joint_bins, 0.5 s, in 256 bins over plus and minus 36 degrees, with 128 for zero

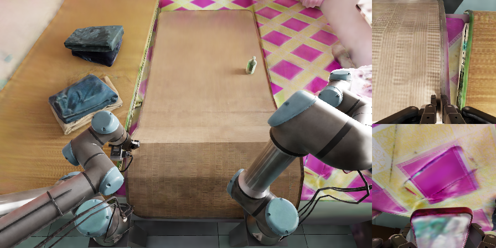R joints 44 -79 108 -102 -120 120, 314 -660 169, -53 -18 -83, 31 -95 0, 83. L joints 43 -127 142 -112 -83 -45, 295 258 176, 18 0 -98, 2 100 1, 9. Camera -141 -6 1053, 54 1 -84, -1 -100 -1

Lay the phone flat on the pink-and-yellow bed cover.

128 171 155 57 128 128 124 128 128 128 128 128 128 0
